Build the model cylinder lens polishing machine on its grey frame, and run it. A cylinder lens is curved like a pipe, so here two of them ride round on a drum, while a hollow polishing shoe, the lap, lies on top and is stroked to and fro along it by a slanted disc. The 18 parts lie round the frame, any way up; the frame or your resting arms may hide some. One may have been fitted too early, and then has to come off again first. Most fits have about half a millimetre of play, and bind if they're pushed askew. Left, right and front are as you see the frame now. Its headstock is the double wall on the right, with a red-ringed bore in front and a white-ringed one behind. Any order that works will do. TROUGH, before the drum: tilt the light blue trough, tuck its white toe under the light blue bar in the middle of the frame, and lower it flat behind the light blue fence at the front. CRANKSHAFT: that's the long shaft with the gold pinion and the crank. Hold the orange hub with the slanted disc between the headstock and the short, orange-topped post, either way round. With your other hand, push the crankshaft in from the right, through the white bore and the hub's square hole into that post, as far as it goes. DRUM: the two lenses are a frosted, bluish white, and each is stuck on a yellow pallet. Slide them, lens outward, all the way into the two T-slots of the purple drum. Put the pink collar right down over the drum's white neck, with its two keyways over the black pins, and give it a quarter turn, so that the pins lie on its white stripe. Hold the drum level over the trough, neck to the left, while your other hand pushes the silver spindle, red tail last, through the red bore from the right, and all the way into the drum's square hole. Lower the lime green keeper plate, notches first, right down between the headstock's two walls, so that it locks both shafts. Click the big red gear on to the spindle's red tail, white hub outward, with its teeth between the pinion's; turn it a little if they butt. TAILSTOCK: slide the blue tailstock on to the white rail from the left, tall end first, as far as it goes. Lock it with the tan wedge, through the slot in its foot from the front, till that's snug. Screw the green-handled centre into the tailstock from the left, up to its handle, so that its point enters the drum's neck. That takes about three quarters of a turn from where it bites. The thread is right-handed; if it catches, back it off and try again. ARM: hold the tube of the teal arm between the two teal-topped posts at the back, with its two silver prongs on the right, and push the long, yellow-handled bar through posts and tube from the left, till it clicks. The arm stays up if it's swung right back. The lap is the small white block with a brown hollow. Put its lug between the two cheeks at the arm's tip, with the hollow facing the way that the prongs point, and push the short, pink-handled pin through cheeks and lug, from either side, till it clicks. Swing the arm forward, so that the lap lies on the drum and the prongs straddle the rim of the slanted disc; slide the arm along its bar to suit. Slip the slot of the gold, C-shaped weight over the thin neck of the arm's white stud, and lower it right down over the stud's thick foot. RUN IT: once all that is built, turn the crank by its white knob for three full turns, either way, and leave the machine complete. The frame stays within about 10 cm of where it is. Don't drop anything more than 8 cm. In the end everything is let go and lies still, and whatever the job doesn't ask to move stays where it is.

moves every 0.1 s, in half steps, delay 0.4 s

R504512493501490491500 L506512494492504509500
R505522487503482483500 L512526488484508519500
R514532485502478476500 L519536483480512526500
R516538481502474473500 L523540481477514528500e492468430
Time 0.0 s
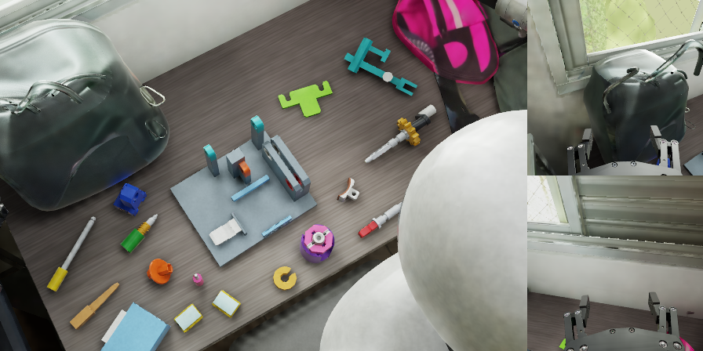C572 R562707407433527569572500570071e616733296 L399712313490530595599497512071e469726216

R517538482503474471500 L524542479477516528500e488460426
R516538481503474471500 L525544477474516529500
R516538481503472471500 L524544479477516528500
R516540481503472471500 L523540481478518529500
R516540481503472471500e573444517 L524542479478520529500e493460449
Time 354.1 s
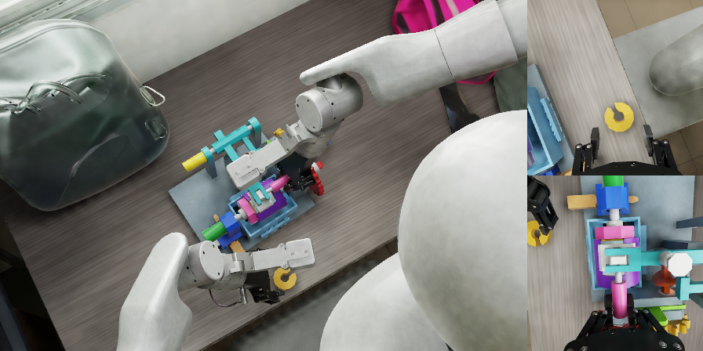C572 R510780340477596486445499584016e595678362 L505794301549586510520500402054e447711223

R491498492
R496500495
R498500496
R498498496
R498498496
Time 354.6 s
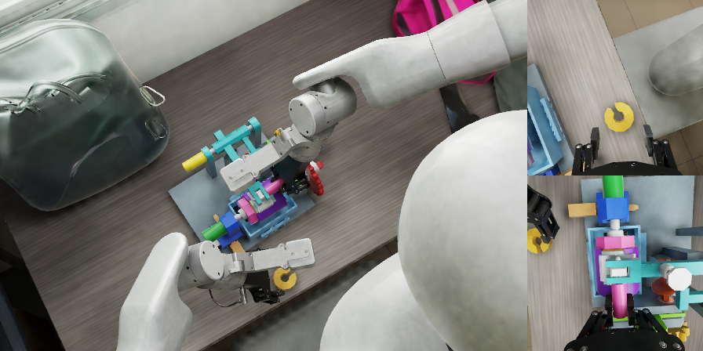C572 R508780338477596486445499584016e593679362 L505794301549586510520500402054e447711223

R498498496
R498498496
R498498496
R498500496
R498500496
R498498496
R498498496
R498498496
R498498496
R498500499500500500514
R500500500500500500509
R500500500500500500507
R503500502
hold
R502500504
R502500504
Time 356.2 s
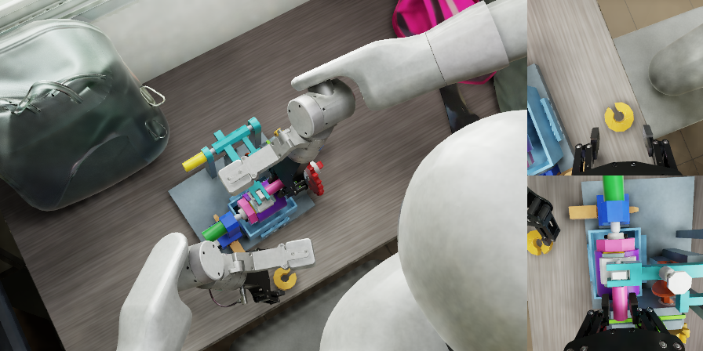C572 R507780338477596486445499584024e593678362 L505794301549586510520500402054e447711223

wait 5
R505480503
R510458506
R524444514503494499500
R538444522505488496500
R554458531507486495500
R559468534507484495500
R564476533509484493500
R563480535509484493500
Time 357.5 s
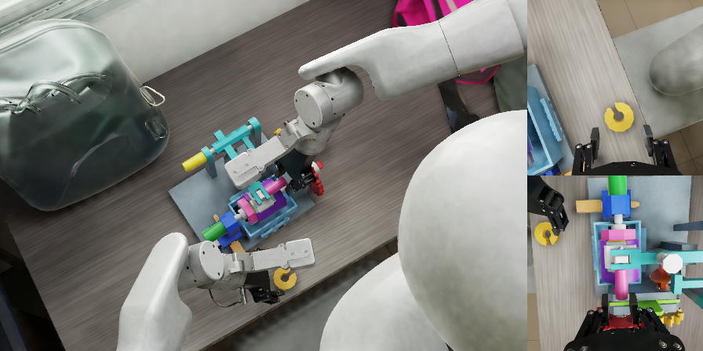C572 R513771340480597486442500581024e597672363 L505794301549586510520500402054e447711223

R565484531507484495500
R567486532507486495500
R542490520504492498500
R542494520505490496500
R556496523506486494500
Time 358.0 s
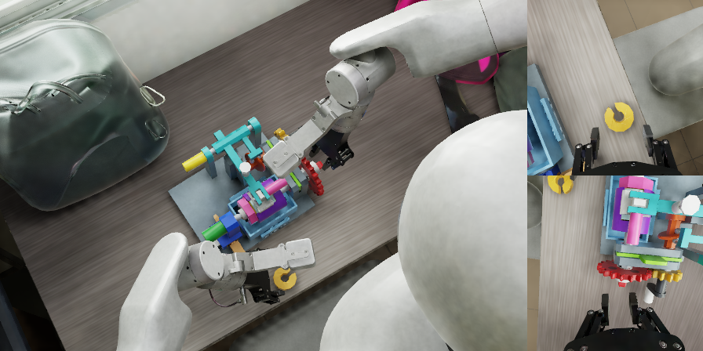C572 R529765348487599490430498572024e607662362 L505794301549586510520500402054e447711223

R566494529506486494500e550486485
R540494519504492498500e536498491
R541496517504492498500
R552498521506486494500
R556496523506488494500
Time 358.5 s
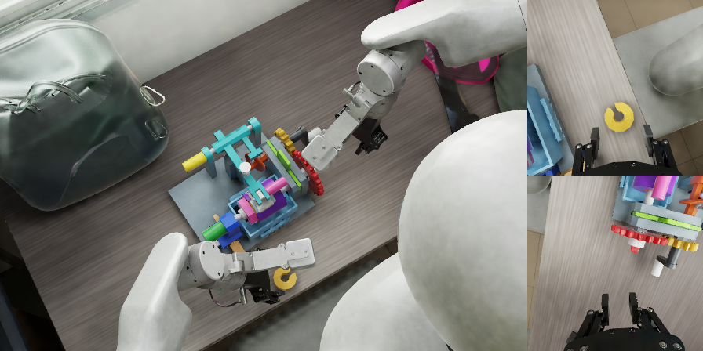C572 R543764354493600494423498563024e615656360 L505794301549586510520500402054e447711223

R543496518505490496500e539506486
R534496513504492498500e536514486
R526500506501494498500
R522500506501494498500
R519500507 Le494494506
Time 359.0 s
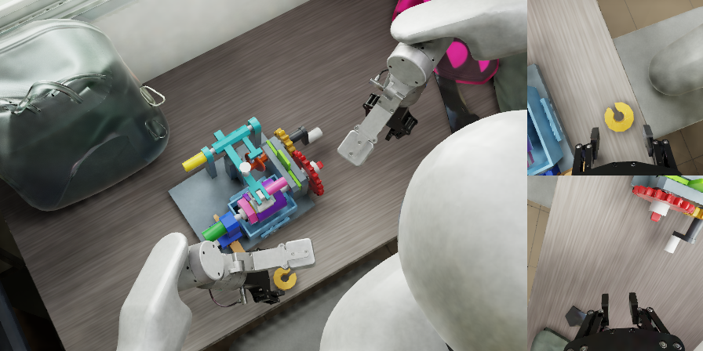C572 R554763359498600498417499556024e624654357 L505794301549586510520500402054e447711223

R515498506501496498500e519512491 Le494494506
R513498505e518514492
R512502500500496500500
R513502501
R512500503501496498500
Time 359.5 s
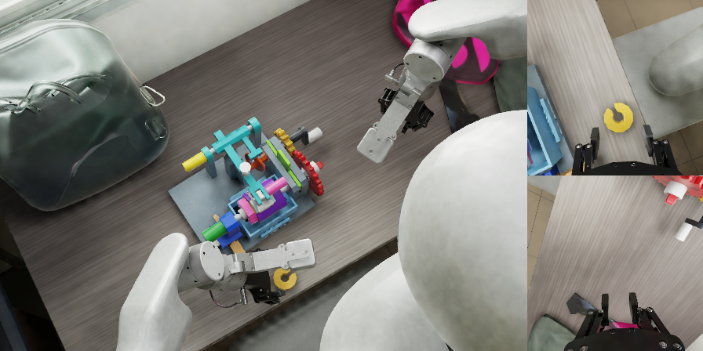C572 R560762362500600500415500552024e630656355 L505794300549586510520500402054e447711223

R508498502
hold
hold
hold
hold
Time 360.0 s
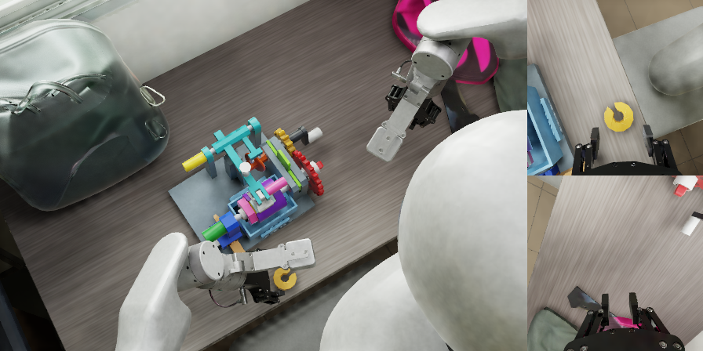C572 R563762363500600501414500550024e632657354 L505794300549586510520500402054e447711224

L508516502
L514528504
L520530502
L513518501
L512516500
L511516502
L512514500
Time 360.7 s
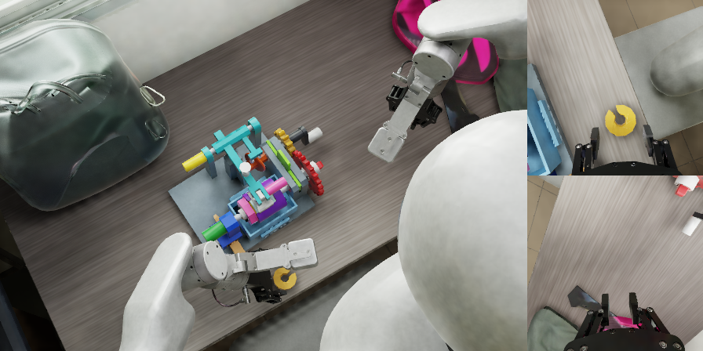C572 R563762362500600500413500550024e633657353 L507798301549586510520500402054e448713225

L509512501
L509512501
L509512501
L511512502
L507508500
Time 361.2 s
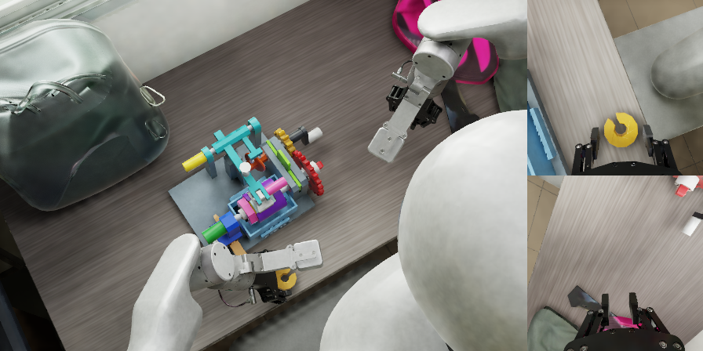C572 R563762362500600500413500550024e633657353 L508802302549586510520500402054e450715226

L505504499
hold
hold
hold
hold
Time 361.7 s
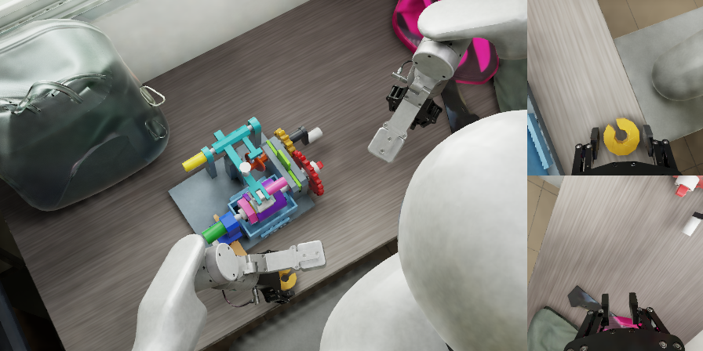C572 R563762362500600500413500550024e633657353 L510804302549586510520500402054e451716227

L503500499498500499460
L500500500498500499460
L500500500500500500460
L499500502500500500460
L500500500500500500460
L500500500500500500460
hold
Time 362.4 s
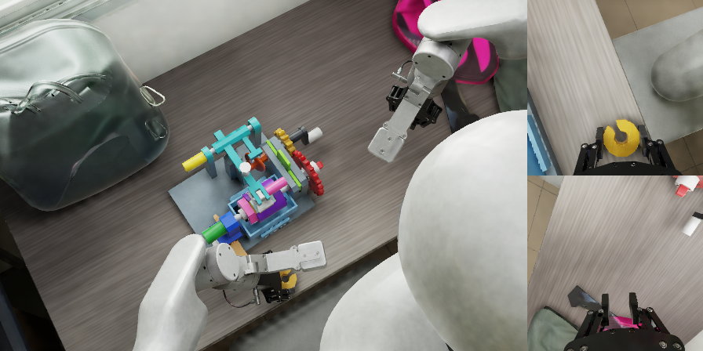C572 R563762362500600500413500550024e633657353 L510804302550586510520500402042e451716227

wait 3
L500470500
L500442500
L498442503505514503490
L498458503508530507490
L498466503508538510490
L499466506510538511490
L500464507510538511490
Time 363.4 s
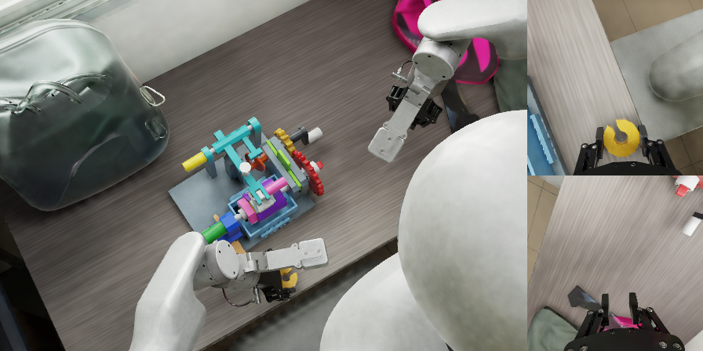C572 R563762362500600500413500550024e633657353 L510796301549587509517500401042e449714227

L501466505511538509490
L502466508511538509490
L500468507508538510490e477470547
L499466509510540511490e474464552
L495466509510540511490
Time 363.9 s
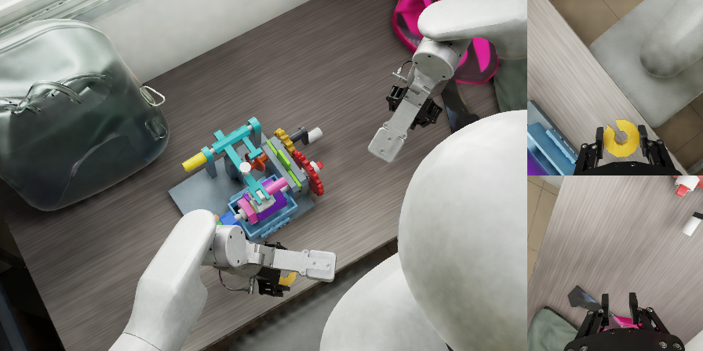C572 R563762362500600500413500550024e633657353 L509789301542591500482508402042e445710234

L498466508510538511490
L497468510510538511490
L497468510510540511490e483458548
L497468510509538508490e480450553
L493468512510538511490
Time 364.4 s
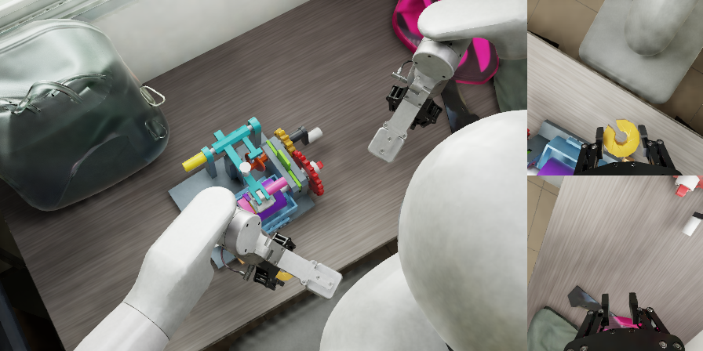C572 R563762362500600500413500550024e633657353 L508781302533594493450511414042e441704244

L493468512510538511490
L496468511510540511490
L495470513510540511490e493452547
L495472516508538510490e492442549
L488470516510538511490
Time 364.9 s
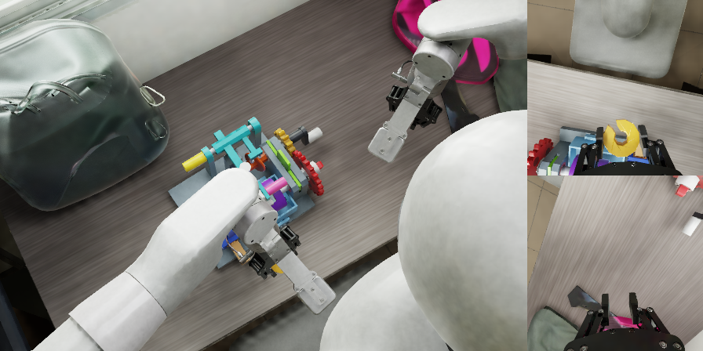C572 R563762362500600500413500550024e633657353 L507774304522597491423512437042e439696254

L489472515510540511490
L491472516510540511490e499452537
L492474518508538510490e502444540
L486474520509538512490
L485474521508522510490
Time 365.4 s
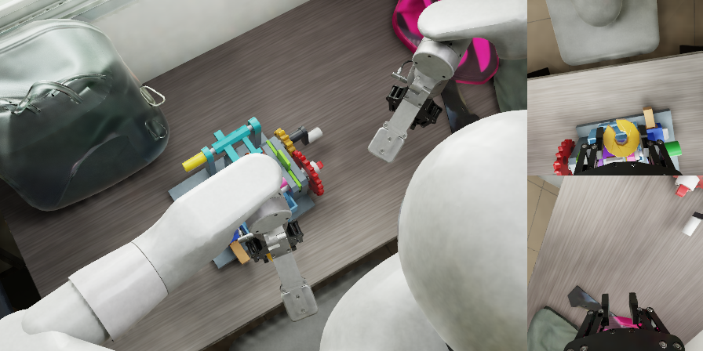C572 R563762362500600500413500550024e633657353 L505767307510599494405508469042e438687263

L486472524505504507490e501452522
L493482517e502460517
L494492510
hold
hold
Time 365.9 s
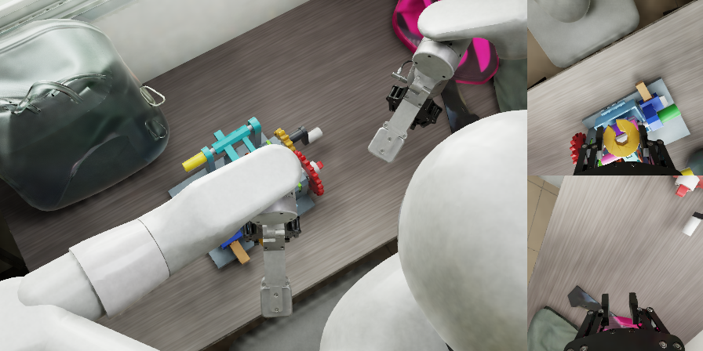C572 R563762362500600500413500550024e633657353 L502761311502600498400502491042e438678269

hold
L495494509500484500490
L490486517500468500490
L483484525502460501490
L482484527502460501490e499460506
L483486525500460500490e501454510
L478486529501460503490
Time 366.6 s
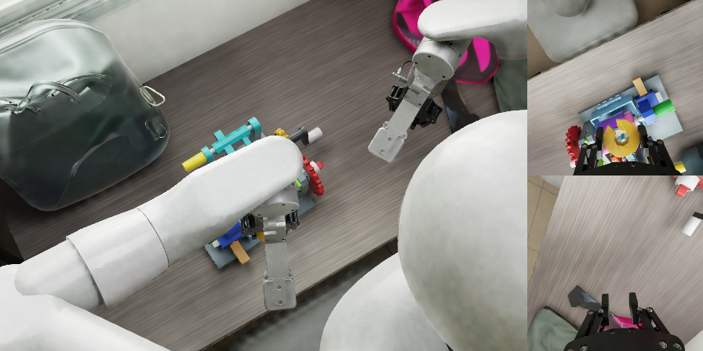C572 R563762362500600500413500550024e633657353 L501759314501600498402500480042e438673271

L482492527502460501490
L484494528502462501490e505474507
L483496525500460500490e506468510
L478496529501460503490
L479500527499460502490
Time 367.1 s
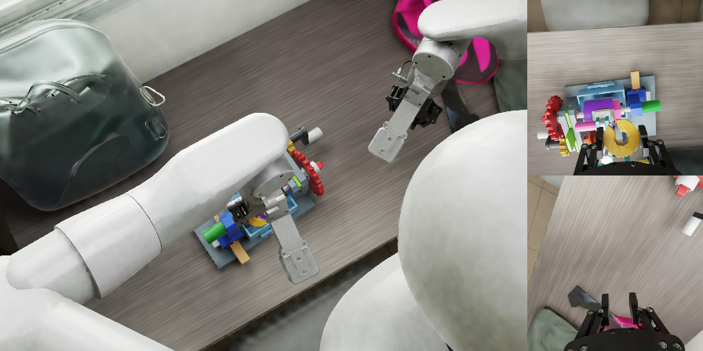C572 R563762362500600500413500550024e633657353 L497756320501600499416500446042e438667272

L483502525500462500490
L485504526500462500490e509478512
L488506525500460500490e511472516
L478506529501460503490
L481510524500460500490
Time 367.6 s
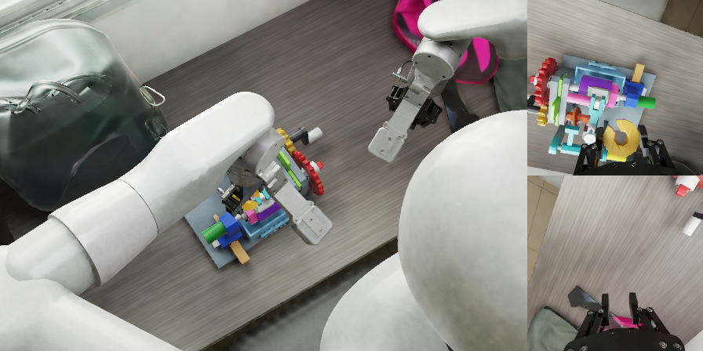C572 R563762362500600500413500550024e633657353 L492756327500600499441500419042e439664274

L486512524500460500490
L489514523500462500490e509498512
L490516522500462500490e510496515
L483516520501460503490
L488520521497480485490
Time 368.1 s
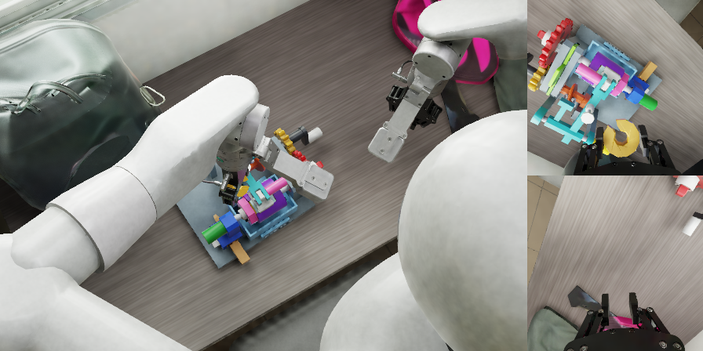C572 R563762362500600500413500550024e633657353 L488758333500600500474500403042e441663276

L493524519496502467490
L486526515496508463490
L489526510495510465490
L493518505496506479490e502510501
L494516506497504482490e504506505
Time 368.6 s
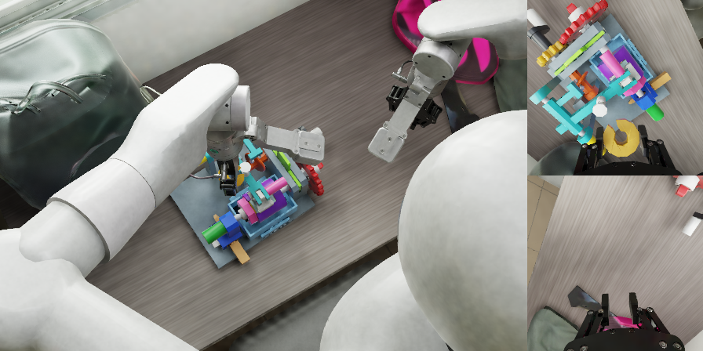C572 R563762362500600500413500550024e633657353 L486762338512599499494499400042e442666278

L499514506498508480490
L495518504498506480490
L501512503499506486490
L501510503498504487490
L503510502497506485490
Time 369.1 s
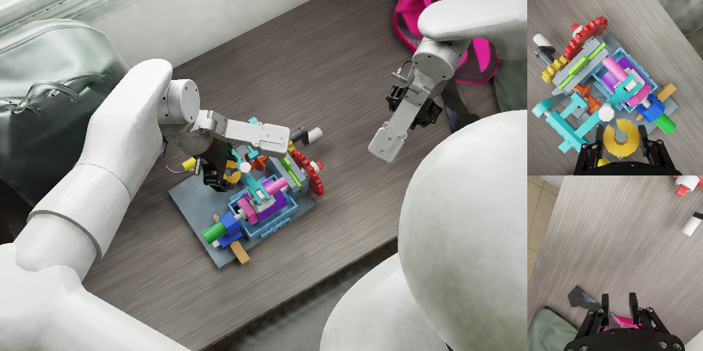C572 R563762362500600500413500550024e633657353 L484767340534594494486499401042e441671276

L502514501498506483490e513510514
L502514501498506483490e513506517
L496510500500504493490
L498504499
hold
